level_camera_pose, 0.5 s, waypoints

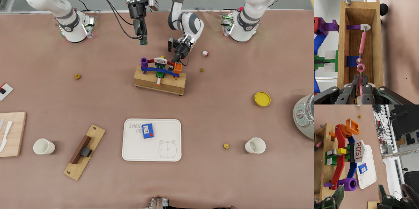R -79 765 571, 16 54 -83, -14 -81 -56, 60. L 52 982 543, -51 9 -85, 2 100 9, 8. Camera 1050, -2 94 33, 100 2 0
R480691393516554417486419444060 L513746386449509415502600509008

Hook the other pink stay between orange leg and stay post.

R478687393519556420477423441060 L511745383466511407502599511000
